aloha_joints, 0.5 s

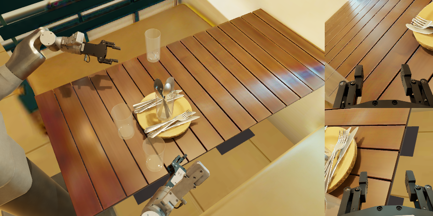R joints 8 14 21 -112 6 67 45, 505 -272 168, 79 43 -43, 31 -90 -31, 45. L joints 4 24 -19 -104 1 -1 -54, 496 267 178, 81 -57 -15, -56 -67 -49, 45. Camera 301 -463 847, 28 50 -82, 87 -49 1
[0.065, 0.413, -0.329, -1.813, 0.017, -0.016, -0.945, 0.64, 0.142, 0.251, 0.363, -1.958, 0.106, 1.161, 0.791, 0.65]

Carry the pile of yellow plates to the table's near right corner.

[-0.096, 0.488, -0.172, -1.543, 0.114, -0.447, -0.993, 0.52, 0.237, 0.435, 0.155, -1.743, 0.765, 1.188, 0.320, 0.51]
